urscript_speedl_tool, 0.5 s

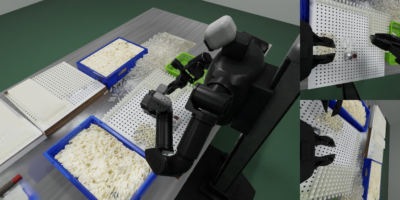R 104 908 931, -62 77 15, 30 6 95, 30. L 52 941 736, 23 93 30, 81 -2 -59, 21. Camera 1075, 0 73 69, 100 0 0

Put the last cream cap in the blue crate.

speedl(in_tool([0.000, 0.000, 0.000, 0.00, 0.00, 0.00]), a=5) # right
rq_move(171) # right
speedl(in_tool([0.001, -0.005, -0.004, 0.01, 0.00, 0.00]), a=5) # left
rq_move(194) # left
